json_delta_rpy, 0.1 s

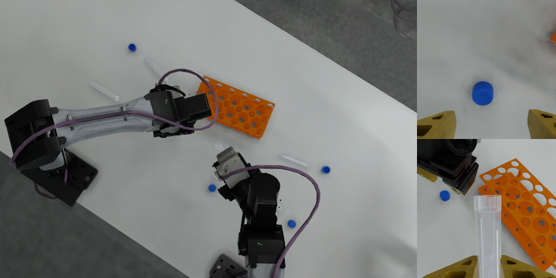R 257 -78 166, 40 68 -62, 90 -40 14, 13. L 259 93 53, 0 0 -100, 64 -76 0, 52. Camera 211 -50 971, 8 5 -100, 55 -84 0

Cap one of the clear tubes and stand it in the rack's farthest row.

{"right": {"grip": 0.00}, "left": {"position": {"x": -2.6, "y": 0.2, "z": -6.7}, "grip": 0.56}}
